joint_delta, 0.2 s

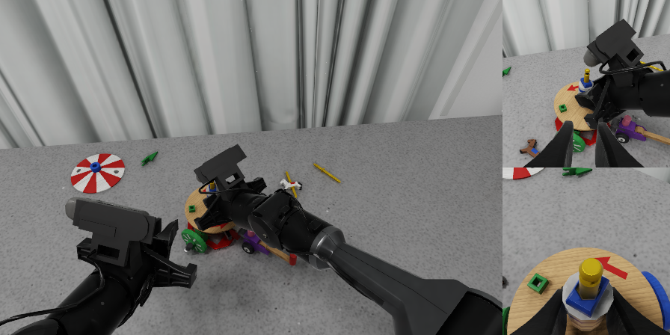R joints 37 102 -80 -2 22 1, 421 -3 94, 62 44 -65, 58 -82 0, 26. L joints -64 69 -65 58 48 -69, 272 62 233, 85 -32 -43, -35 -94 0, 14. Camera 2 -30 654, 66 -7 -75, -10 -99 0

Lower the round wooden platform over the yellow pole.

R500507499506503493498 L500500500500500500499
